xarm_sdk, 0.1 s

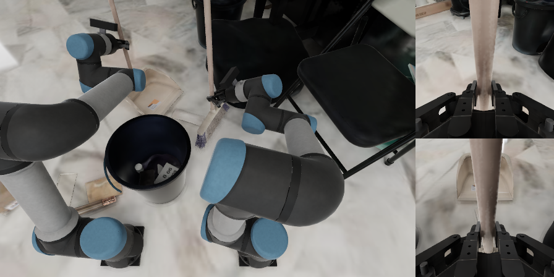R 536 -83 239, 39 65 -65, 86 -50 2, 18. L 749 297 328, 81 -16 -57, -23 -97 -5, 18. Camera -110 -48 992, 51 -2 -86, 0 -100 2
right.set_servo_cartesian([536.4, -82.6, 238.7, 178.2, -49.3, 61.2])
right.set_gripper_position(177)
left.set_servo_cartesian([748.6, 296.9, 328.4, -175.0, -55.3, -17.4])
left.set_gripper_position(184)

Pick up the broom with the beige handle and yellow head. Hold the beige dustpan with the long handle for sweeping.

right.set_servo_cartesian([536.0, -80.1, 238.0, 178.1, -49.4, 61.4])
right.set_gripper_position(0)
left.set_servo_cartesian([748.6, 297.1, 328.6, -175.1, -55.2, -17.4])
left.set_gripper_position(0)
